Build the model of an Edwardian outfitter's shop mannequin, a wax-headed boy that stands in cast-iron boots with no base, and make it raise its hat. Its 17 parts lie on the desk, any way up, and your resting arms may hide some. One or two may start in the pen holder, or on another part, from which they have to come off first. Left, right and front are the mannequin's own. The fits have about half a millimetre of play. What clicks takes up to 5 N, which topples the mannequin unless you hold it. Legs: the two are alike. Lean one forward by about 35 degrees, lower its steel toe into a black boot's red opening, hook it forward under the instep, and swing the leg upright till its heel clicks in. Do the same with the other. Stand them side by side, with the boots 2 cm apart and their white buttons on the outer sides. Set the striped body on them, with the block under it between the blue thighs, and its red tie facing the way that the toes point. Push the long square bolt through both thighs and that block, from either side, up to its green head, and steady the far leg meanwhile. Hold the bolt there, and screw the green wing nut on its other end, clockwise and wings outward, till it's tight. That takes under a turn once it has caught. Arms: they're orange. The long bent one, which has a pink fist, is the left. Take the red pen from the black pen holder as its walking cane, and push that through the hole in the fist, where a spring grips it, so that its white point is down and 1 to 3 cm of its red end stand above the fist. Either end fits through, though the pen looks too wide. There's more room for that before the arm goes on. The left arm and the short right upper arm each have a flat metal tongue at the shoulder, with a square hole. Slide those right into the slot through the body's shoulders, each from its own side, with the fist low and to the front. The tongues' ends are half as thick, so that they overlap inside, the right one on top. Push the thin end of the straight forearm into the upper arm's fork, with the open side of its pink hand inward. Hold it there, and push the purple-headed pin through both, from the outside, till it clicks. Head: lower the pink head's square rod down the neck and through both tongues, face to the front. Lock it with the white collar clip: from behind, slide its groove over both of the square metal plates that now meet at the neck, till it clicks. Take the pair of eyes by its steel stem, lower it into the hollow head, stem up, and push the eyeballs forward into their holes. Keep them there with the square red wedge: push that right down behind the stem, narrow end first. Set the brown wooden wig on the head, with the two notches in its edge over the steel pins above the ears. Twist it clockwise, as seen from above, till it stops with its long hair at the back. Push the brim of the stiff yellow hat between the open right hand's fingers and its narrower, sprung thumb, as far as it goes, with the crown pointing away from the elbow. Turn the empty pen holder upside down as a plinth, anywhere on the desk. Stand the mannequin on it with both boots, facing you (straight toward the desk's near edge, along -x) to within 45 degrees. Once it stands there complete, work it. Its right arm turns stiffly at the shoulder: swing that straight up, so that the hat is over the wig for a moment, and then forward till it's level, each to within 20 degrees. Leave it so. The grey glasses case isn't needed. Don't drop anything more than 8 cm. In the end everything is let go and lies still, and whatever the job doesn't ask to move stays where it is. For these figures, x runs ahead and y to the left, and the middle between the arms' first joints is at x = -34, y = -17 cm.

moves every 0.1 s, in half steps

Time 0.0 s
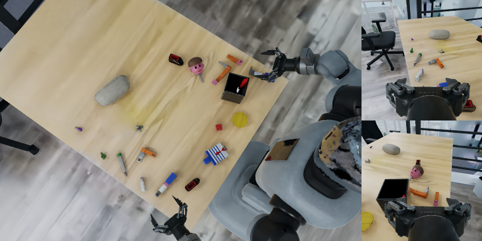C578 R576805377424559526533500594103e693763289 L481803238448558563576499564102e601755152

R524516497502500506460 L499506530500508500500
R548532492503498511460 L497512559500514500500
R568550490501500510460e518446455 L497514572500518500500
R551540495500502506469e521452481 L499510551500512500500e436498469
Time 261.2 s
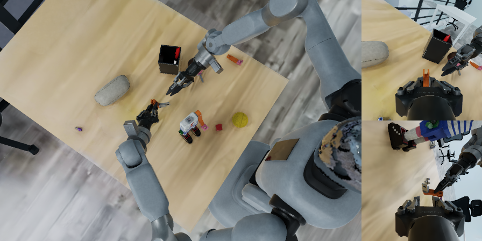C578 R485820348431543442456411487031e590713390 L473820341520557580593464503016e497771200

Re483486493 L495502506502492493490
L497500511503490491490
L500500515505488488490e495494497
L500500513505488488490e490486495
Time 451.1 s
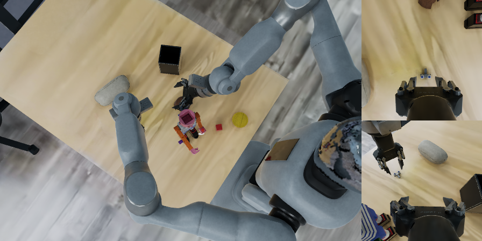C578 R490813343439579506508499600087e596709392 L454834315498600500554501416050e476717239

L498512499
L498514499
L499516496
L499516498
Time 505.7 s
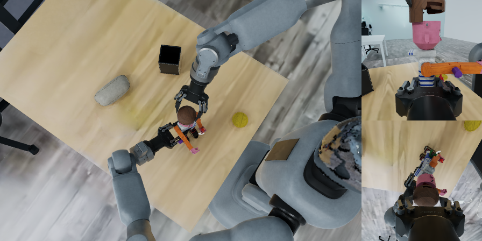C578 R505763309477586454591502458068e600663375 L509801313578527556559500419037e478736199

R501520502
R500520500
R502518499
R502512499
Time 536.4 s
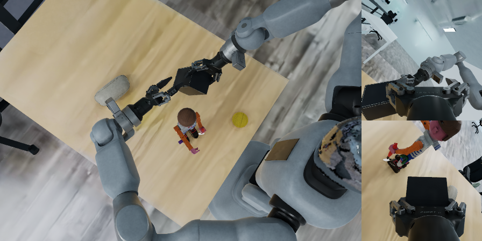C578 R510794352439573470421442520089e629688392 L500749342576500565539421453101e473713219

R487536504486512467490
R485534507486512467490
R485534505486510469490e433508499 Le501490504
R485536507486510469490e433514499 Le501488504
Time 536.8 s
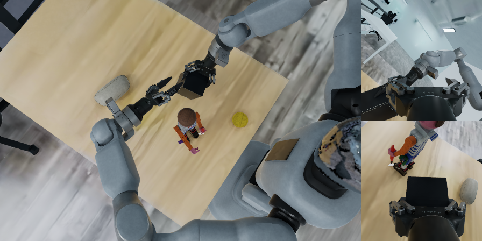C578 R509802351455583466412466532089e615687391 L500748342576499565539421453101e473712219

R485536505484512467490
R485536507486512467490
R485534507487512471490
R487528506489510476490
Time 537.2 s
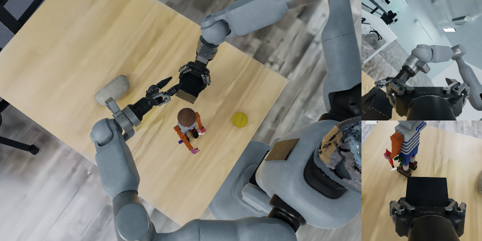C578 R508809351472587459410490542089e601691390 L500749342576500565539421453101e473711219

R490522507490508480490
R492518507495504489490
R493514506
R498512501
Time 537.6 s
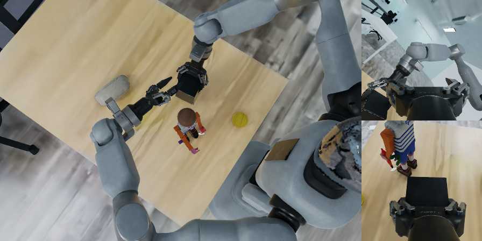C578 R507813352477587457410498545089e596693389 L500749342576500565539421453101e473711219

R500512500
R498512501499500498490
R499512502
R499508502
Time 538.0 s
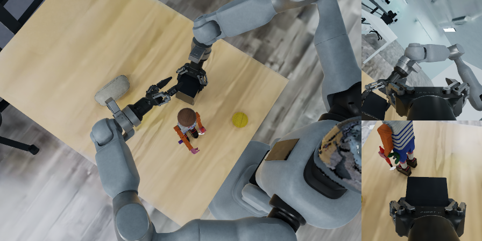C578 R506815352478587457410499545089e594695389 L500749342576500565539421453101e473711219

hold
hold
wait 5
R500510500
R500520500
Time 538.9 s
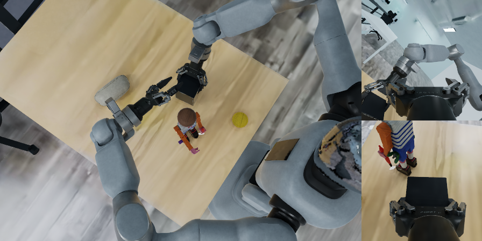C578 R506816352478587456410499544089e594695389 L500749342576500565539421453101e473711219

R502516499
R501514502502500499490
R499516502
R500518500
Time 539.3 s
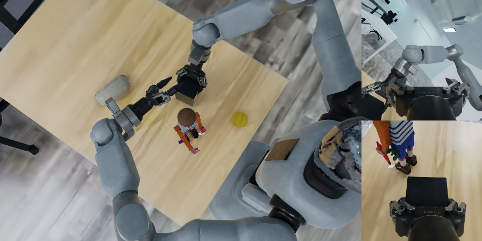C578 R506819352478587457410499544089e593697389 L500749342576500565539421453101e473711219

R500510500
R501508502
R501512502
R501516502502500501490
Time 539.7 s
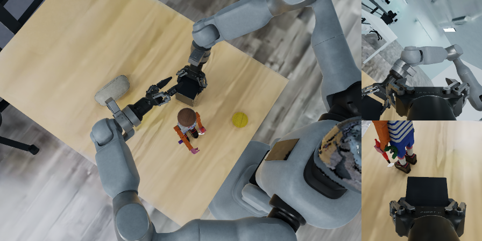C578 R506821352478588457410499544089e592698389 L500749342576500565539421453101e473711219

R501514502
R502508499
R501504498
hold
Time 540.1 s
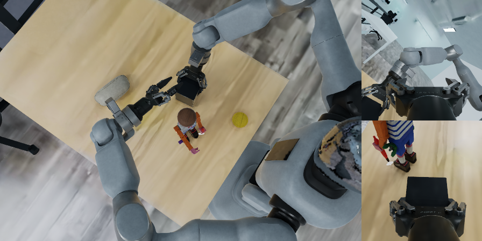C578 R506823352477588458410498544089e592699389 L500749342576500565539421453101e473711219

hold
R500500500500500500514
R500500500500500500513
R500500500500500500512
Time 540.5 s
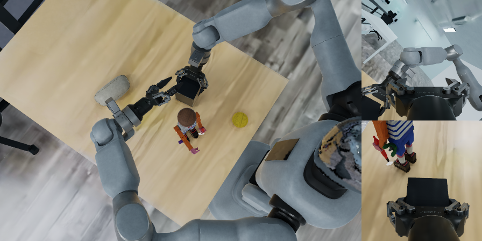C578 R506823352477588458410498544099e592699389 L500749342576500565539421453101e473711219

hold
hold
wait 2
R504486507
R508472514
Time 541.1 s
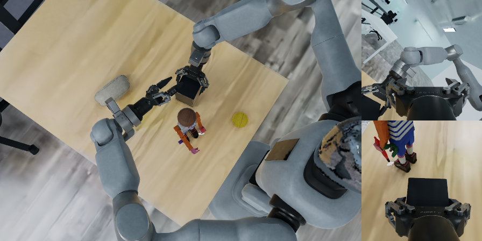C578 R506821352477588458410498544101e593697389 L500749342576500565539421453101e473711219

R515444529
R522424539
R520418519493510506500
R522424491486516510500
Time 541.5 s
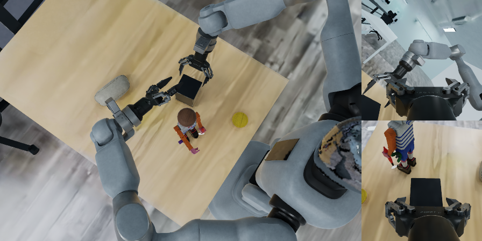C578 R510807357473586456412497548101e603691391 L500749342576500565539421453101e473711219

R527444456483520513500
R520456442482522516500
R518474449484512509500
R517474451486512508500
